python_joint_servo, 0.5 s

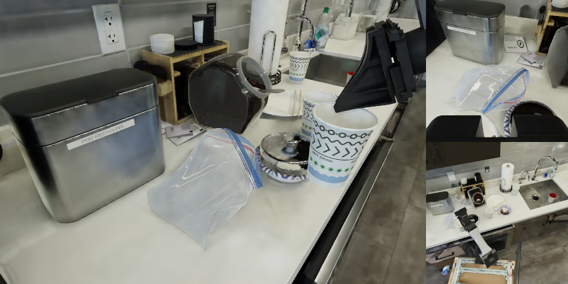R joints 40 62 68 -35 -1 0, 248 211 212, 66 57 -49, 65 -76 0, 4. Camera 1 567 384, 75 -39 -53, -46 -89 1
arm.servo_j([0.701, 1.080, 1.184, -0.611, -0.009, -0.004])
arm.gripper.move(0.004)

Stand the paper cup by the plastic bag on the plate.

arm.servo_j([0.194, 1.065, 1.366, -0.782, -0.021, -0.007])
arm.gripper.move(0.002)
